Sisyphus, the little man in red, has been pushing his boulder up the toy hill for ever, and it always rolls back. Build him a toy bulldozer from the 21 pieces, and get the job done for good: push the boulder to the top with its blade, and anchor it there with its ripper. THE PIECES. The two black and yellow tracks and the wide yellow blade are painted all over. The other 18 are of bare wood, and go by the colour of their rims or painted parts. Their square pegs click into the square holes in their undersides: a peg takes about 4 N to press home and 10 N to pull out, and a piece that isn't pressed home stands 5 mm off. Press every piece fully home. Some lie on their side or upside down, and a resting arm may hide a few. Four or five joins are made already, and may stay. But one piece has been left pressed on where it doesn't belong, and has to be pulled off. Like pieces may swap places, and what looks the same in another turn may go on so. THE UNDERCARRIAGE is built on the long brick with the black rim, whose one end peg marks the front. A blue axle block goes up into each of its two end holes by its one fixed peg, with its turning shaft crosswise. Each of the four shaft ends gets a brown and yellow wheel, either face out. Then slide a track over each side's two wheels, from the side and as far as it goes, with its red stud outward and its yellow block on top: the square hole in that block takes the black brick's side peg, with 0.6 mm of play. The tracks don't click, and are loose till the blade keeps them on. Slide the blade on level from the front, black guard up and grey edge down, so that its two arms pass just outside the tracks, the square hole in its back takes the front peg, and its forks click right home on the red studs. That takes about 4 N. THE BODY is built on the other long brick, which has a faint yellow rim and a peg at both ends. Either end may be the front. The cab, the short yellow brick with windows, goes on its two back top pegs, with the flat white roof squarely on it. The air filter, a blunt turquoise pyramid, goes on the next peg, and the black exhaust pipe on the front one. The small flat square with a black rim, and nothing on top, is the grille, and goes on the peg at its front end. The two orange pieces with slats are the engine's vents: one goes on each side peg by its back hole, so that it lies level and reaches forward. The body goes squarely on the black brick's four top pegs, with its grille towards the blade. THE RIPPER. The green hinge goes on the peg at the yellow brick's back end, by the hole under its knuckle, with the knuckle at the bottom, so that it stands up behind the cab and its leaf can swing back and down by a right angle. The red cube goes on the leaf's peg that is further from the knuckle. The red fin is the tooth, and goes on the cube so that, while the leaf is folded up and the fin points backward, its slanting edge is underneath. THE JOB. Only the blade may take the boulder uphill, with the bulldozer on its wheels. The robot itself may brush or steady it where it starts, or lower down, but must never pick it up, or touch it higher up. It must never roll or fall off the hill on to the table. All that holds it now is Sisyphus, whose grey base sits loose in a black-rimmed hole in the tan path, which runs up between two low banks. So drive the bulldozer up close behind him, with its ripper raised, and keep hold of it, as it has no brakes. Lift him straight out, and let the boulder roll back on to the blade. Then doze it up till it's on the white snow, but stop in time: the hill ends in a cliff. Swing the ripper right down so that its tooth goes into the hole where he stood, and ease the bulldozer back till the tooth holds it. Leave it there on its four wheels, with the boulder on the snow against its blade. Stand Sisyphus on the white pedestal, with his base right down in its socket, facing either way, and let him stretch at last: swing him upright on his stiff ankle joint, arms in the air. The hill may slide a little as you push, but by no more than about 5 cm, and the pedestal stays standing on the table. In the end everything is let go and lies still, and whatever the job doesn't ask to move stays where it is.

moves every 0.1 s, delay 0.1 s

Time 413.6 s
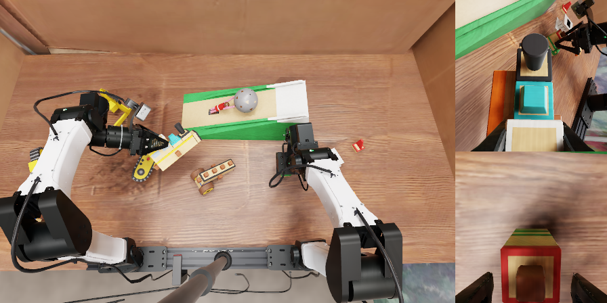C571 R547701312500597526600500502051 L456667318587549508545428447031

R499456508505499502500
R502456512504502502500
R506456515503504502500
R516462524501511503500
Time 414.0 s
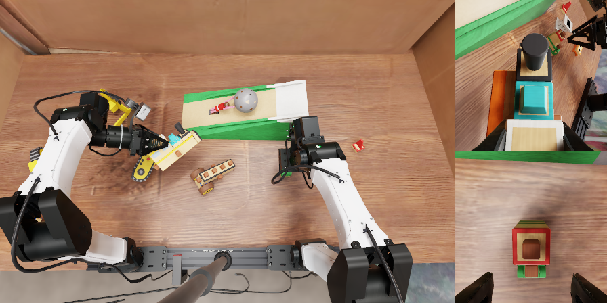C571 R547690311500597526600499502051 L456667318587549508545428447031

R526470531500516503500
R520484525499513503500
R522488522498515503500
R527486523497517504500
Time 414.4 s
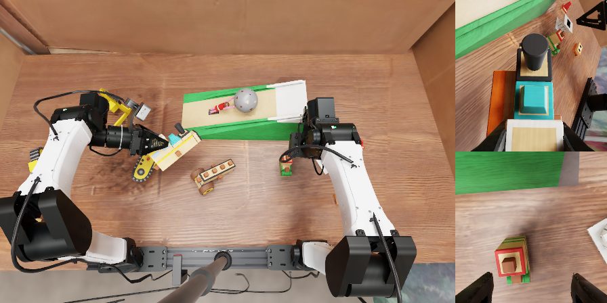C571 R553683318502597524599500489051 L456667318587549508545428447031

R524486522499514503500
R526487521499515503500
R530487520498517504500
R526489519500515503500
